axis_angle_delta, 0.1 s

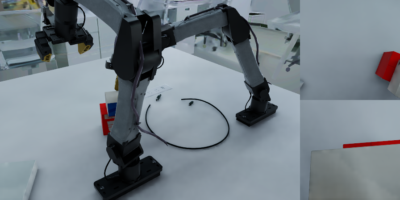R 242 194 163, 16 64 -75, 91 -39 -14, 94. L 273 354 326, 48 -1 -87, 2 -100 2, 94. Camera -492 598 589, 71 -52 -48, -59 -81 0

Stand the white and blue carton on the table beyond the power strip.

right position: -0.1 -0.3 -0.9; rotation: -0.83 0.50 -0.25 1.7
left position: 0.0 0.0 0.0
